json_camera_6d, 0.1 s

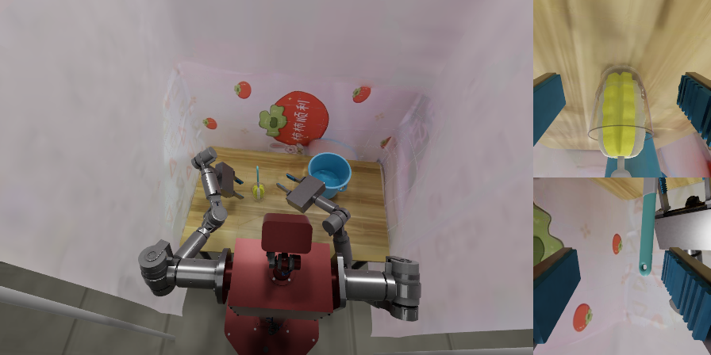R 76 16 1191, -67 -40 62, -69 65 -32, 54. L -129 60 1374, 53 40 75, -6 -86 51, 74. Camera 1303, 0 -51 -86
{"right": {"position": [0.076, 0.016, 1.191], "rotation": [0.276, 0.646, 0.712, -0.686, 0.651, -0.325], "gripper": 0.054}, "left": {"position": [-0.129, 0.060, 1.374], "rotation": [-0.844, 0.318, 0.431, -0.064, -0.859, 0.509], "gripper": 0.074}}

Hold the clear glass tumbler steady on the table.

{"right": {"position": [0.071, 0.012, 1.189], "rotation": [0.253, 0.674, 0.694, -0.686, 0.631, -0.362], "gripper": 0.052}, "left": {"position": [-0.129, 0.060, 1.374], "rotation": [-0.844, 0.319, 0.431, -0.065, -0.859, 0.509], "gripper": 0.074}}
